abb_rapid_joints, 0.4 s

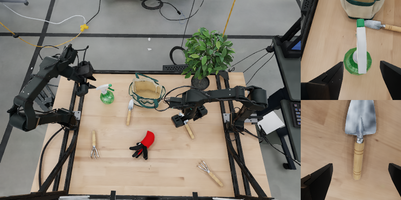R joints -9 96 64 -65 -10 56, 9 -202 75, -19 -10 -98, 42 -91 1, 67. L joints 71 64 60 -69 30 55, 176 309 200, 8 -56 -82, -99 -17 2, 44. Camera -291 4 1015, 42 1 -91, 1 -100 0
T_ROB_R: MoveAbsJ [-8.6,96.3,64.3,-65.2,-9.8,55.5], vmax, fine, tool0;
T_ROB_R: g_MoveTo 67.0;
T_ROB_L: MoveAbsJ [70.6,63.9,60.5,-68.8,29.7,55.1], vmax, fine, tool0;
T_ROB_L: g_MoveTo 43.7;

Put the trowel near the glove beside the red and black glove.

T_ROB_R: MoveAbsJ [-8.2,96.7,59.4,-59.3,-9.9,57.1], vmax, fine, tool0;
T_ROB_R: g_MoveTo 44.7;
T_ROB_L: g_MoveTo 44.1;
